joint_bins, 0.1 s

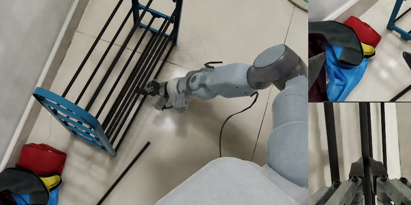R joints -20 52 -78 56 -15 11 23, 499 -157 54, 58 58 -58, 54 26 80, 9. L joints 116 -61 -48 -113 -24 9 18, 302 333 234, 77 -23 -59, -27 -96 1, 101. Camera 106 47 1455, 22 -16 -96, -59 -81 0

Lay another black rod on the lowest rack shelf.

128 128 128 126 127 130 129 63 128 128 128 128 128 128 128 255
